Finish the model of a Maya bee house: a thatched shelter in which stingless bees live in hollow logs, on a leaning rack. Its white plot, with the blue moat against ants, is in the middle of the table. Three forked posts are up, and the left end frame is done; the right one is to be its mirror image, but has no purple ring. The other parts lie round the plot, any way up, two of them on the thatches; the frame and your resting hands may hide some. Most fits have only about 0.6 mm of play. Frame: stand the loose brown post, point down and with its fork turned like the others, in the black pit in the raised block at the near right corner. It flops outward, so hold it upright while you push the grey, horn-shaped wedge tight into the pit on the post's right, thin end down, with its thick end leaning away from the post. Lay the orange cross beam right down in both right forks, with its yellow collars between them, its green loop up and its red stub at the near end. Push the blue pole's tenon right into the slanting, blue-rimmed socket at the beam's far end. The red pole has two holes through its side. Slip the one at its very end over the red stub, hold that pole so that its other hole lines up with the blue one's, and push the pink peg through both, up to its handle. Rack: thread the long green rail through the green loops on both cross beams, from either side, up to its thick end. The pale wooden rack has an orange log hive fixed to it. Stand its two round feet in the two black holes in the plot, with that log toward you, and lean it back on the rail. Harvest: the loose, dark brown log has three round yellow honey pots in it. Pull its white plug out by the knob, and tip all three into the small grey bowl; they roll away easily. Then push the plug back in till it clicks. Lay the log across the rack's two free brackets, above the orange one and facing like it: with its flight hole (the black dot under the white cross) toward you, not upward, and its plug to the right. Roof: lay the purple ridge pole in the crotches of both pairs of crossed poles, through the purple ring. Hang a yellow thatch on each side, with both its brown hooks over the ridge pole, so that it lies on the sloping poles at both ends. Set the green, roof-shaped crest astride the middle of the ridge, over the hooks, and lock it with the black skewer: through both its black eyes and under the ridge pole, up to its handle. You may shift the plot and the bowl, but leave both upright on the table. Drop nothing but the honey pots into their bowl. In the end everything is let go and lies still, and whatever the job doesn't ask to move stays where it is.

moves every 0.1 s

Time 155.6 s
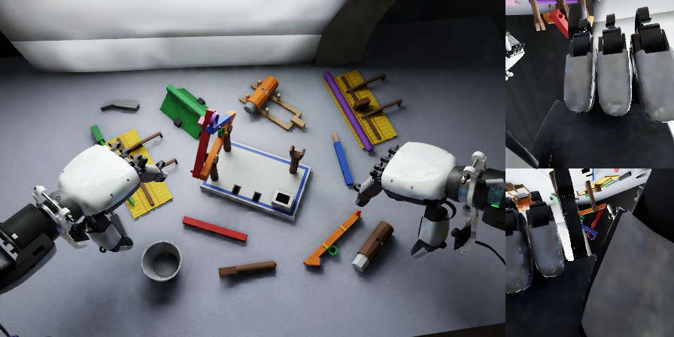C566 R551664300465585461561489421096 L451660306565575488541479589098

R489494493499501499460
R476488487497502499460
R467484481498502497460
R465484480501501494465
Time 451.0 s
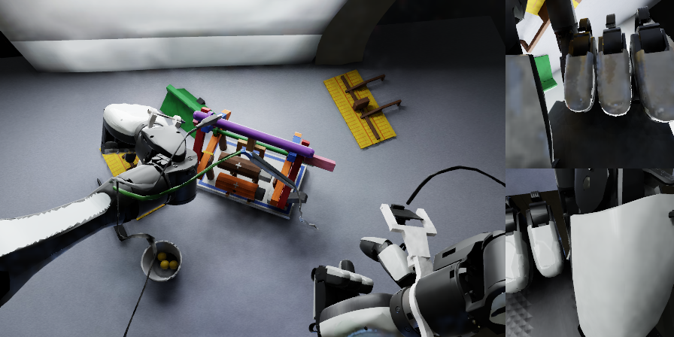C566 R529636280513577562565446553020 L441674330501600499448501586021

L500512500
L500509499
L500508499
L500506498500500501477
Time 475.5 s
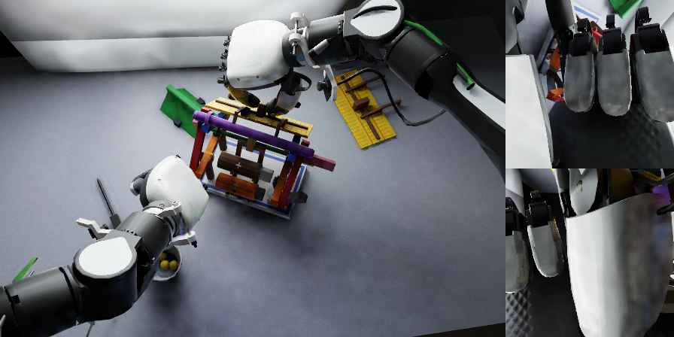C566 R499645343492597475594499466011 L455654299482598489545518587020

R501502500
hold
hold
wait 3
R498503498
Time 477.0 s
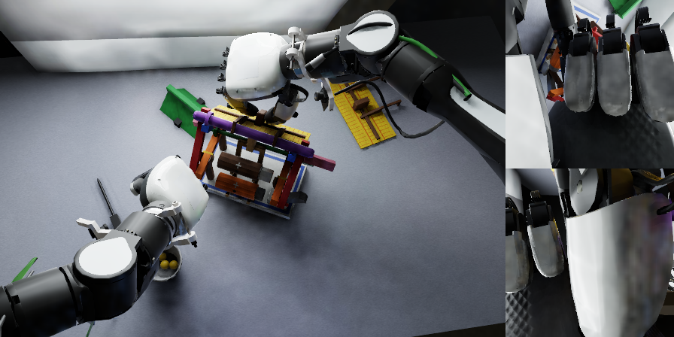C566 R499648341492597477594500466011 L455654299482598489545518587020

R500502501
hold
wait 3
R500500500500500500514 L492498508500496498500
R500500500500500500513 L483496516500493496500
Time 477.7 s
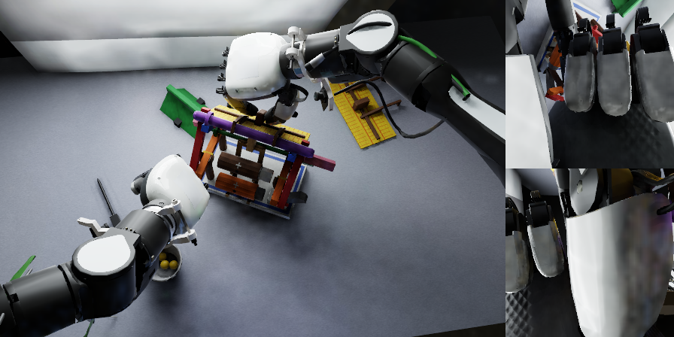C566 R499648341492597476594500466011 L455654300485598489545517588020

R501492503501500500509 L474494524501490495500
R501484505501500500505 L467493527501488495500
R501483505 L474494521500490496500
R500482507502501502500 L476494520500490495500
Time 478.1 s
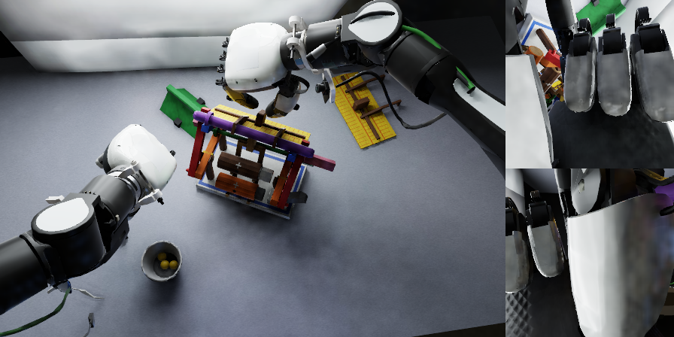C566 R499644343492597478594500465013 L444651309492599488533514593020

R501483508 L476495521500490494500
R502487515505503504500 L484496515501494496500
R502491524509506506500 L491498506501497499500
R509496530510510507512 L498500501
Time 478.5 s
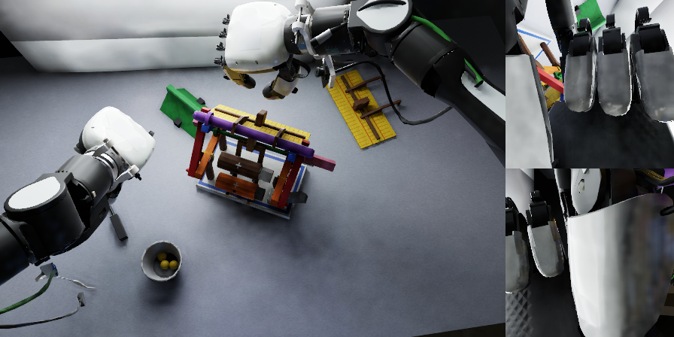C566 R497639350484598487592510462014 L439650313497599489527512596020

R516499533511511506512
R517502525507509503510
R523505522505511501507
R525507523507512500505
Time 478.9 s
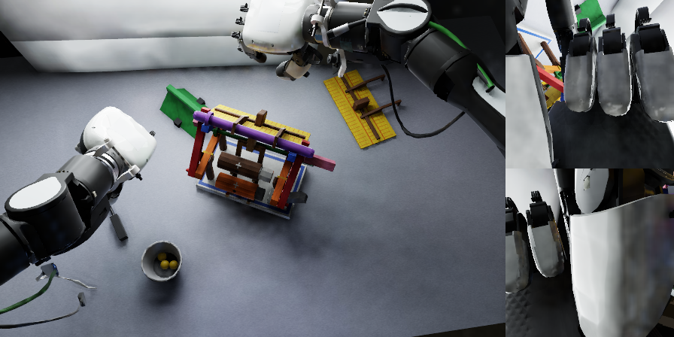C566 R504639361478598502585520451021 L439650313497599489527512596020

R524507519506511500505
R528511514505512498500
R531514513505513497500
R528514509504511497500
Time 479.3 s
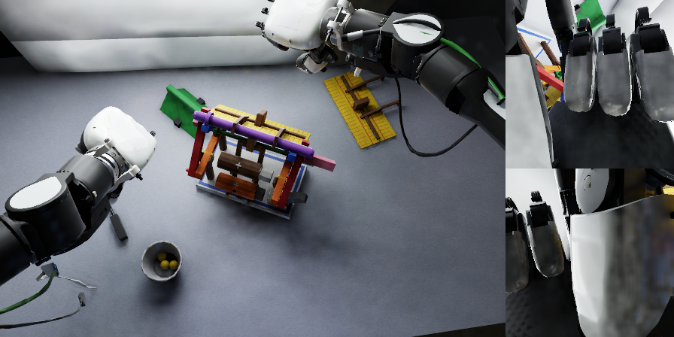C566 R513642368482597514577523440022 L439650313497599489527512596020

R531517506503512495500
R532519503502513493500
R527517501501511494500
R526518498501511493500
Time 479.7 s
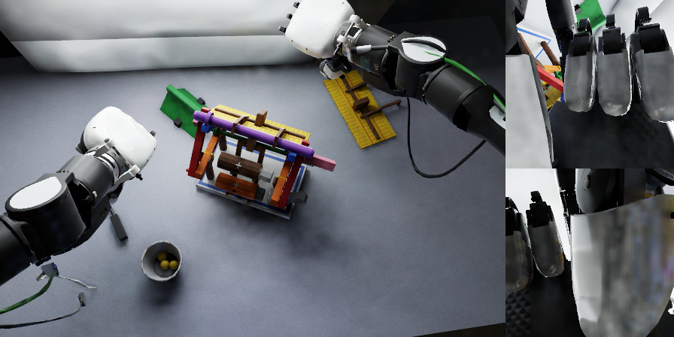C566 R525649371493598520568520429022 L439650313497599489527512596020

R529521496500513491500
R523518495499510493500
R522519493499511492500
R524522491499513489500
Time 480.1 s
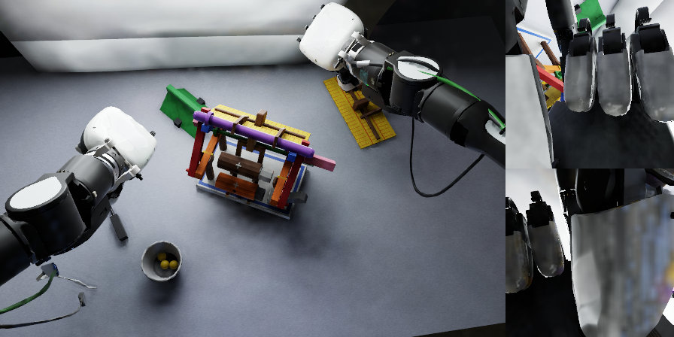C566 R535656370508598520557512419022 L439650313497599489527512596020

R515516493500508492500
R514515491499508492500
R516514491498509491500
R512513491498508493500
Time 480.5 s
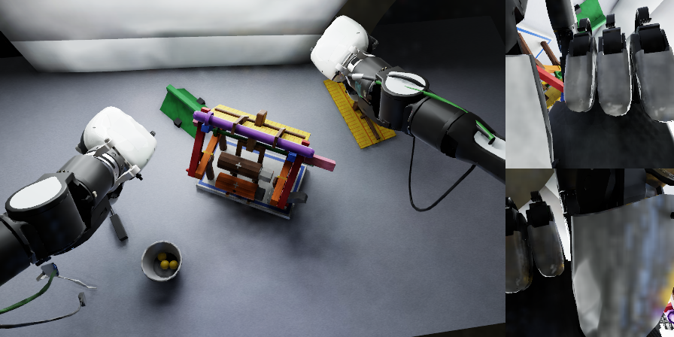C566 R543661367522596518547505412022 L439650313497599489527512596020

R509512492498507494500
R508511493498507494500
R506510495498506495500
R504508496499504496500
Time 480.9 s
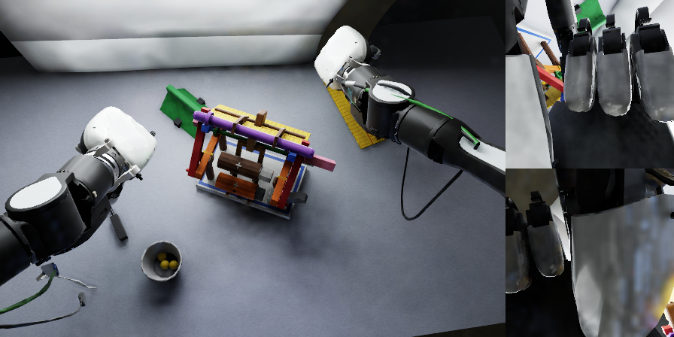C566 R546664365531594514539500408022 L439650313497599489527512596020

R502508498
R502508499
R502509499
R501509500
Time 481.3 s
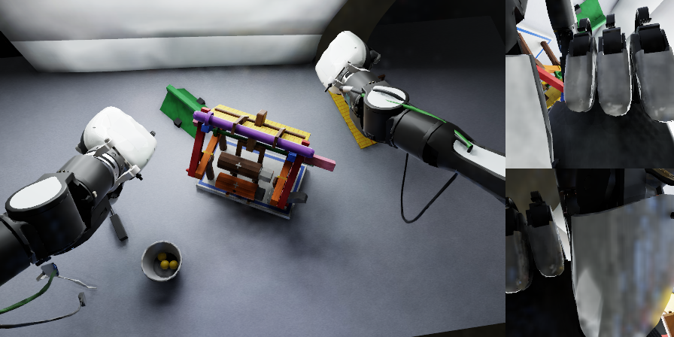C566 R547667365532594513538500407022 L439650313497599489527512596020

R501508500
R500504500
R499502499
hold
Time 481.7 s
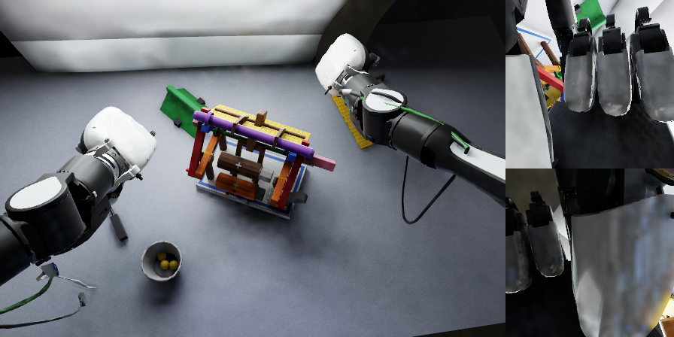C566 R547668365532594513538500407022 L439650313497599489527512596020

hold
R501507500
R502514500
R504518500499501499500
R504519500
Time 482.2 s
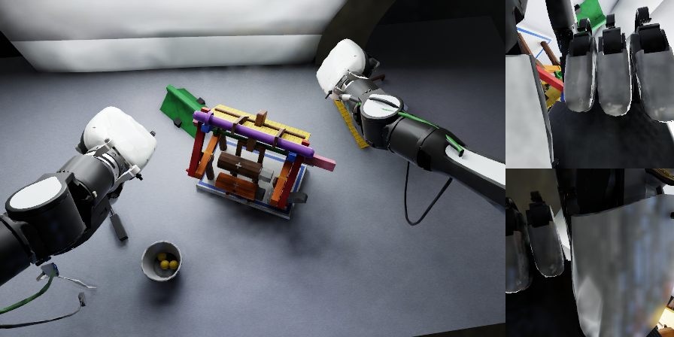C566 R548673365532594512537500407022 L439650313497599489527512596020

R502516500
R500513499
R500510499
R500509499
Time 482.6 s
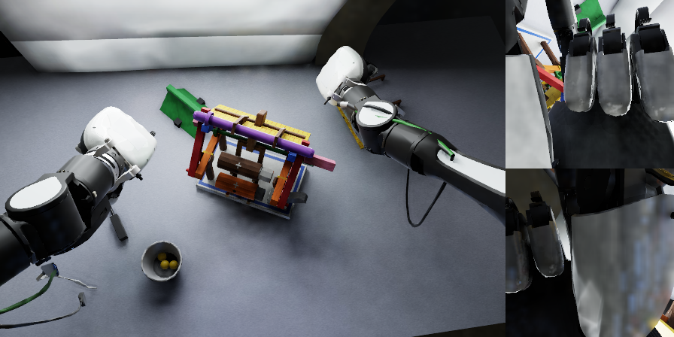C566 R549677365533594513537500407022 L439650313497599489527512596020

R499506498500500500476
R498506496500500500476
R498505497499500500488
R499504497499499500494
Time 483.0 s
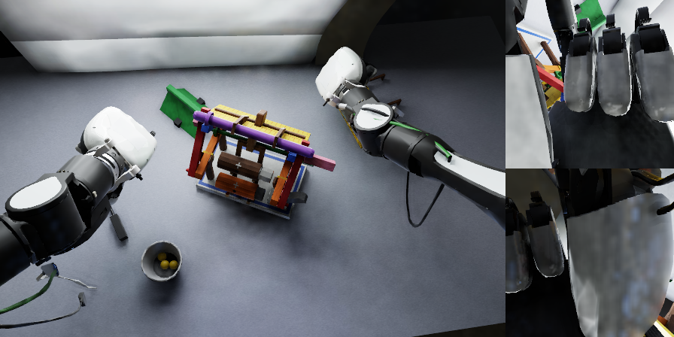C566 R549678366533593513536500407011 L439650313497599489527512596020

R500492499499500501494
R501481501500500501494
R500475502
R501472503
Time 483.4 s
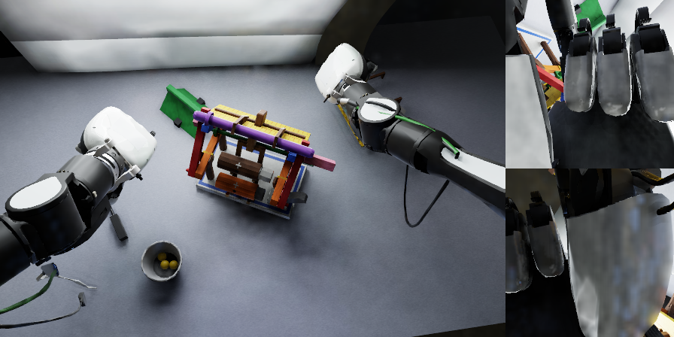C566 R548673365533594512537499407011 L439650313497599489527512596020

R502481502
R502491502
R502498501
R501499500
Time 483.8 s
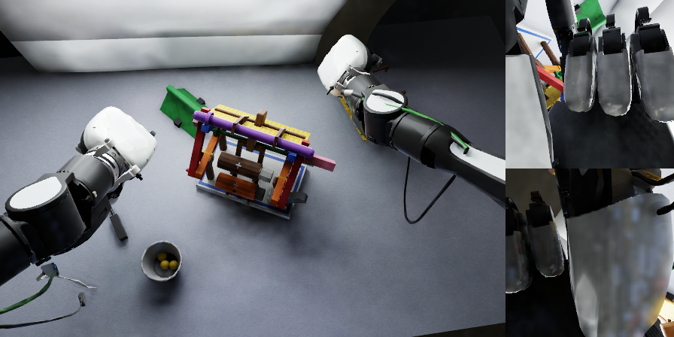C566 R548670365532594513537500407011 L439650313497599489527512596020

hold
R496485497502499498494
R491470494505498497494
R485455488507497497494
R484448484509496497494
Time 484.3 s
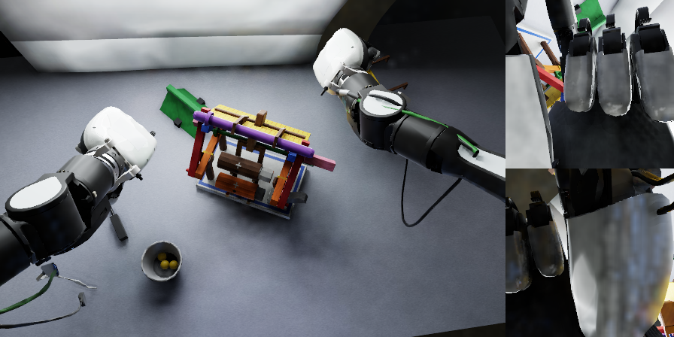C566 R545659362536591520540504408011 L439650313497599489527512596020

R485446478509496498494
R488446475509496497494
R489447470510495497494
R488449467511494496494
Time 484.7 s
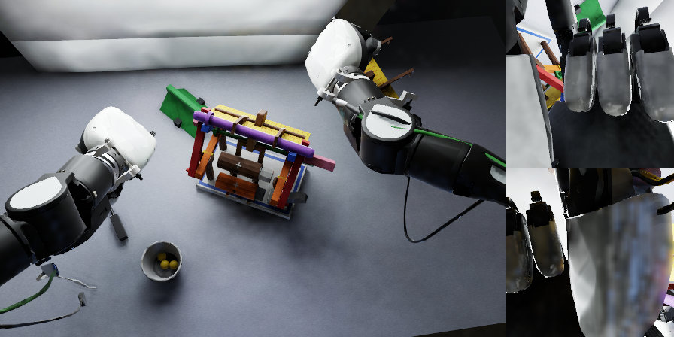C566 R540639352539586533546513412011 L439650313497599489527512596020

R486454463511492496494
R484457460510491496494
R480462457511489495494
R476466457511487495494
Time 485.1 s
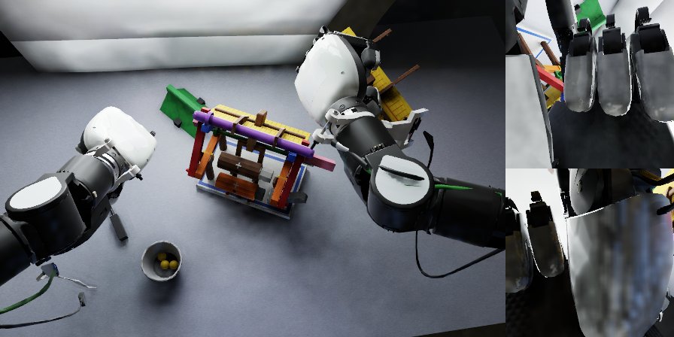C566 R533623338539577551558522422011 L439650313497599489527512596020

R474478461509487495494
R473487466507488495494
R474492469507489495494
R473497471506490494494
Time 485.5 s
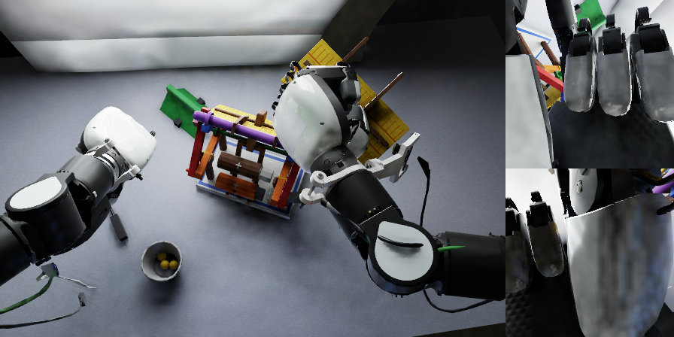C566 R525617326536567565570526434011 L439650313497599489527512596020

R470499472505489493494
R467501473505489494494
R466508475504489493494
R466515478503490491494
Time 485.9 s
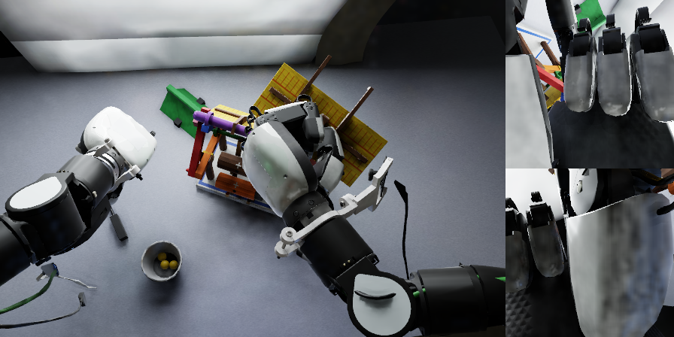C566 R514617317534558574581523445011 L439650313497599489527512596020

R467519480501492491494
R467522484501492491494
R467526488500493490494
R468528489500493490494
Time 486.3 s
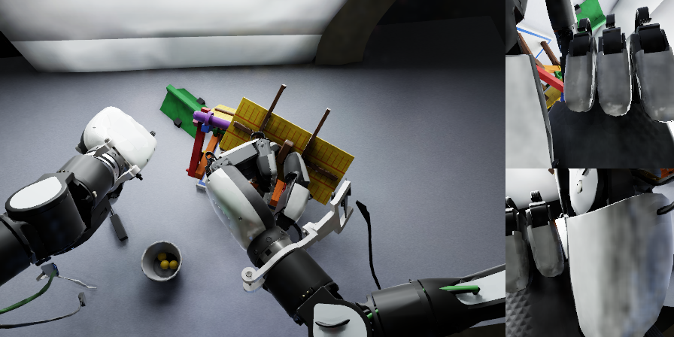C566 R504626312535552578588512453011 L439650313497599489527512596020

R468530492501493491494
R468530495501493492494
R471528497501494493494
R479519497501496496494
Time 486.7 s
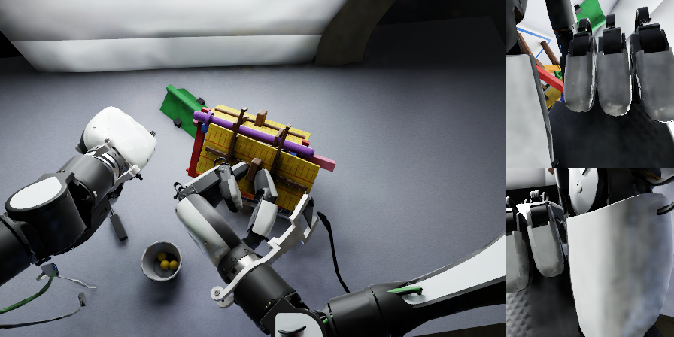C566 R494636310534547581592502460011 L439650313497599489527512596020

R484516499501496497494
R485514502502496497494
R488514503502497497494
R490512502502498498494
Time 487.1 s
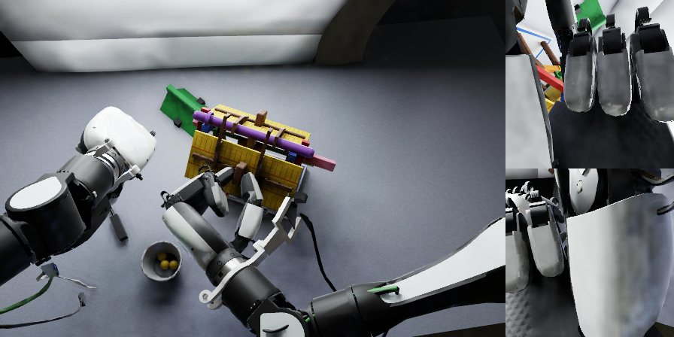C566 R489641311532544584593500464011 L439650313497599489527512596020

R492509501
R496507502
R499505504
R501504505
